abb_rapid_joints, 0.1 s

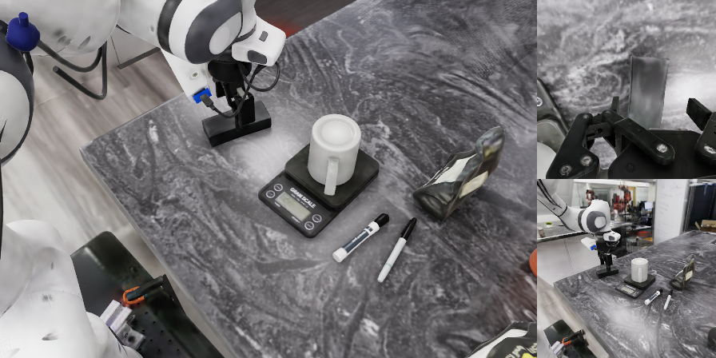R joints -19 -8 39 -136 10 130 30, 451 178 44, -1 4 -100, 30 95 3, 87. Camera 45 -351 779, 39 42 -82, 72 -69 0
MoveAbsJ [-19.3,-7.8,39.3,-135.9,9.6,130.1,30.3], vmax, fine, tool0;
g_MoveTo 86.9;

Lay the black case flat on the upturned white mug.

MoveAbsJ [-20.0,-6.9,40.1,-135.9,5.8,130.9,34.3], vmax, fine, tool0;
